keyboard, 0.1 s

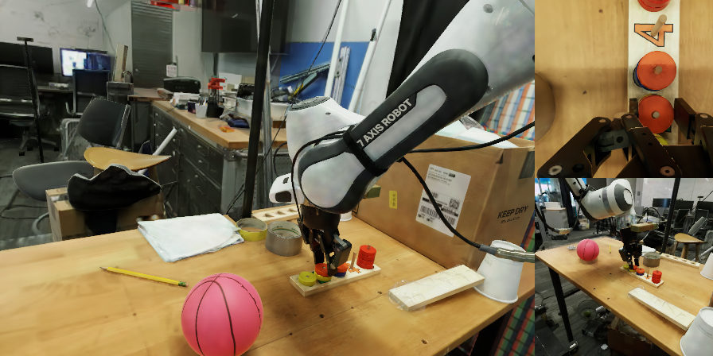R 160 366 600, 27 95 16, 51 0 -86, 35. Camera 406, 3 30 95, 99 -10 0

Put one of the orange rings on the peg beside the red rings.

> d1 r8 s1 x10
